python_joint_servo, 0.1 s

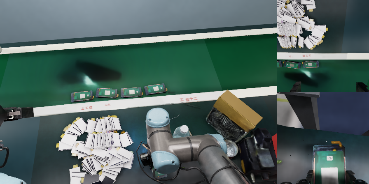R joints 90 -98 137 -114 -92 -7, 273 -123 67, -25 -3 -97, -12 99 0, 55. L joints 72 -126 112 -103 -82 -16, 377 307 427, 47 0 -88, 0 100 0, 88. Camera 63 -22 1000, 52 -5 -85, -10 -99 0
right.servo_j([1.576, -1.711, 2.391, -1.996, -1.601, -0.116])
right.gripper.move(0.055)
left.servo_j([1.259, -2.196, 1.947, -1.797, -1.430, -0.275])
left.gripper.move(0.088)

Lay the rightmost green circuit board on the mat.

right.servo_j([1.535, -1.730, 2.436, -2.018, -1.618, -0.147])
right.gripper.move(0.039)
